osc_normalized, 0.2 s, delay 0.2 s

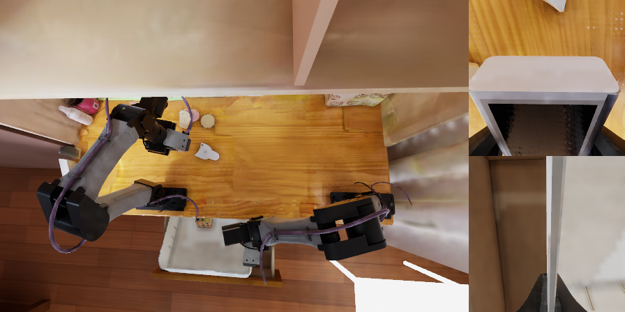R -135 13 162, -31 8 -95, 5 100 7, 2. L 189 303 284, -1 1 -100, -98 18 1, 57. Camera 6 -8 1037, 18 11 -98, 3 -99 -10

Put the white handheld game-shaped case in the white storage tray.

[0.015, -0.001, -0.047, -0.005, -0.158, -0.013, 1.00, 0.000, 0.000, 0.000, 0.000, 0.000, 0.000, 0.64]
